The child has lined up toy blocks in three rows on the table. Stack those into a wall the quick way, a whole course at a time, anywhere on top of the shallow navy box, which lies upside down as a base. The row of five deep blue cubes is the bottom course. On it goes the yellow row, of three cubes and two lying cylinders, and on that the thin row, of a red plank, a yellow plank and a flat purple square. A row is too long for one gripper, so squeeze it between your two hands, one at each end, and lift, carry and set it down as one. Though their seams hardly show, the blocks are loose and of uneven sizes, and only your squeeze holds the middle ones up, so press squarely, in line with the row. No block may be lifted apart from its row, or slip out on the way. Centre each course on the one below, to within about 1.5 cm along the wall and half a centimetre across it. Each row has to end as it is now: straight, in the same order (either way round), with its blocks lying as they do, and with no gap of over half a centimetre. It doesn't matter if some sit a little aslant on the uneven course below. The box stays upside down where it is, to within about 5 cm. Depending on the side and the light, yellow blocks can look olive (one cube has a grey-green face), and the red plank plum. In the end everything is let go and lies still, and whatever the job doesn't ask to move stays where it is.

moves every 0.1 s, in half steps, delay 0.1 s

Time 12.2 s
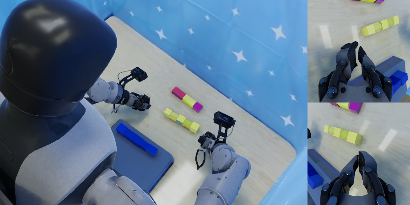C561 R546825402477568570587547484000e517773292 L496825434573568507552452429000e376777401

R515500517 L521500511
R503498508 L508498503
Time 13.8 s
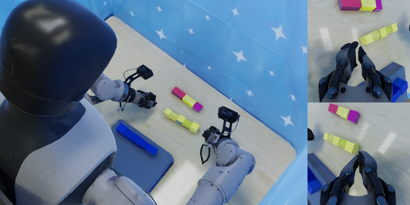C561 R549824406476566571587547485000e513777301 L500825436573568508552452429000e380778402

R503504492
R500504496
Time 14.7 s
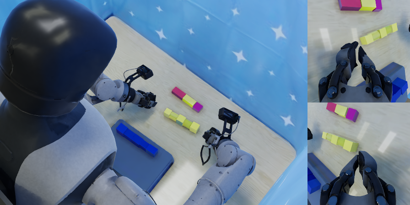C561 R549825405477567571587547484000e511778302 L500826436573568508552452429000e380778402

R489534517 L518534499
R476548526 L530548492
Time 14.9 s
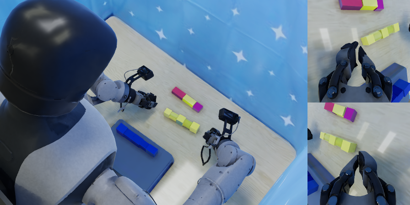C561 R549828406477567571587547484000e511778303 L501828436573568508552452429000e381778402

R466538528 L533536484
R465520524 L531520482
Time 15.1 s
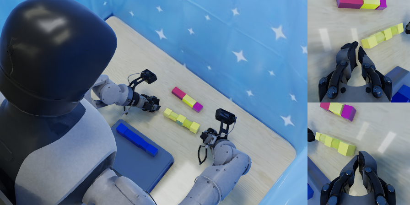C561 R547832408477567571587547484000e510779305 L504833435573568508552452429000e385779402

R471506520 L529506486
R475502516 L521502489
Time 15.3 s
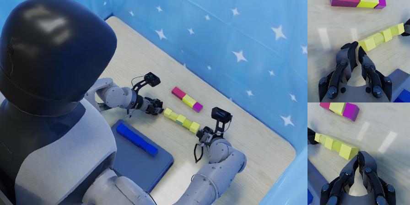C561 R544834411477567571587547484000e508779306 L507834433573568507551452429000e388779401

R479500513 L517500491
R481498513 L517500491
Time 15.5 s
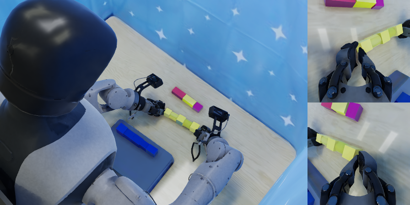C561 R542834412477567570587547484000e507780307 L509834432573568507552452429000e389779401

R487494509 L512494495
R484490507 L508488493
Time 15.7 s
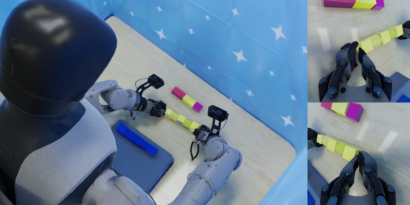C561 R542834412478568570587546483000e507780307 L510835432573568508553453429000e390779401

R482472505 L503466490
R480454503 L501446488
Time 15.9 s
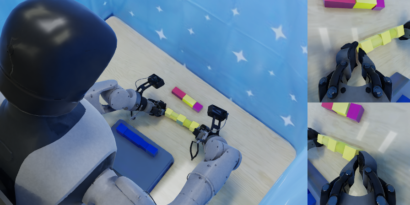C561 R541833412478568570587546483000e507780307 L510834432572569509553453429000e390779401

R461432490 L482428477
R440422476502500500500 L464418466502504496500
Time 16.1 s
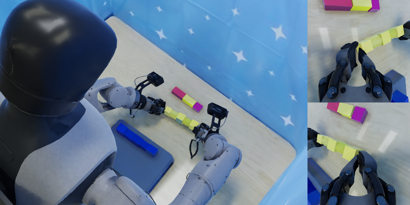C561 R540828411478568570587546482000e506780305 L509829431572569509553453429000e388779401

R422432465 L445428455502506496500
R409446458504500502500 L437440450500508496500e430490470
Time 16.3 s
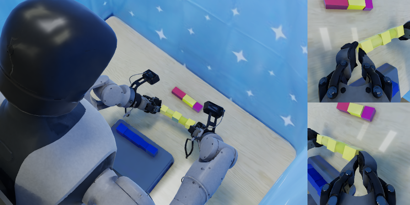C561 R535820408480568570587545481000e502781300 L504821428572568509552453429000e382778400

R401462450502502504500 L426456445498508498500e423484463
R398468448502502502500 L424464441498506498500
